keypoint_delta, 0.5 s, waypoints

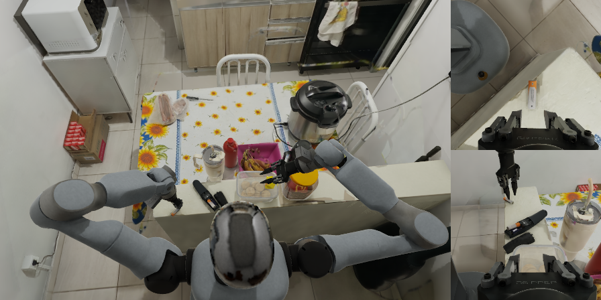R 131 1025 477, -74 67 1, 2 0 100, 35. L -241 1184 419, 3 100 4, -77 0 64, 34. Camera 1229, -2 86 51, 100 2 0

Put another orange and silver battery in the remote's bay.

R500500500500500505500500496 L498528496497501503504500497
